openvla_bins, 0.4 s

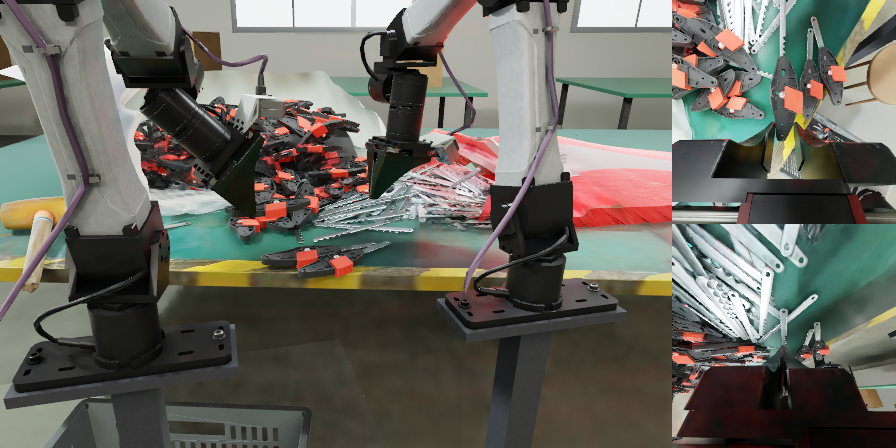R 71 -55 839, -10 95 29, 47 30 -83, 0. L -132 -29 730, 62 55 55, 47 30 -83, 29. Camera 316, 0 -93 -36

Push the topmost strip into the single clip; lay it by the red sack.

129 134 131 132 130 119 44 128 128 128 128 128 128 0
